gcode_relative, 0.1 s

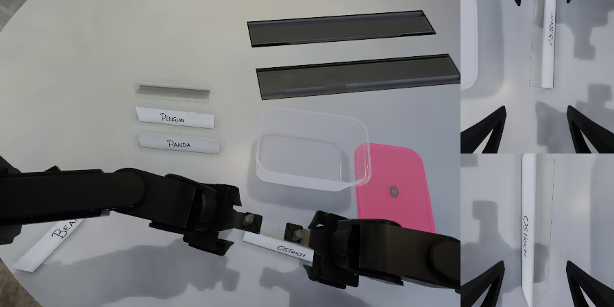R 281 -167 57, 5 24 -97, 96 -26 -1, 69. L 327 -11 77, -6 -53 -85, -97 24 -7, 69. Camera 271 2 562, 39 -2 -92, -1 -100 2

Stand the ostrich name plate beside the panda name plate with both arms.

T1 G91 G1 X-1.7 Y-1.7 Z0.3 A0.7 B0.0 C0.6 S69.6
T2 G91 G1 X0.5 Y-3.3 Z-0.8 A-0.1 B-0.1 C0.3 S69.8
